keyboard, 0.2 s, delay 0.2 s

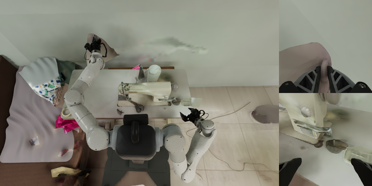R 363 1117 435, -37 57 74, 90 1 44, 82. L -355 788 928, -17 -11 98, 65 -76 3, 9. Camera 1246, -1 88 48, 100 1 0

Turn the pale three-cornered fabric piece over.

L> a8 f9 s9 x9
